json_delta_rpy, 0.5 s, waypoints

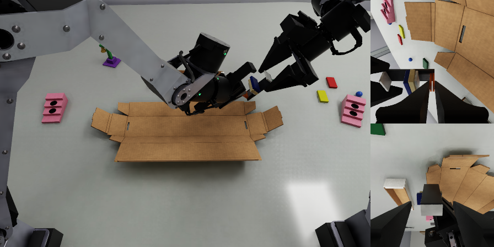R 331 -185 107, -1 61 -79, -100 1 1, 64. L 331 -136 64, 46 -70 -55, 1 62 -79, 7. Camera -88 8 471, 62 -1 -78, -2 -100 0

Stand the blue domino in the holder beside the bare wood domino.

{"right": {"position": {"x": 19.5, "y": -25.4, "z": 35.0}, "rotation": {"roll": -7.2, "pitch": 15.0, "yaw": -26.1}, "grip": 0.74}, "left": {"position": {"x": 0.7, "y": 0.8, "z": 0.7}, "rotation": {"roll": -0.6, "pitch": -0.1, "yaw": -0.3}, "grip": 0.00}}
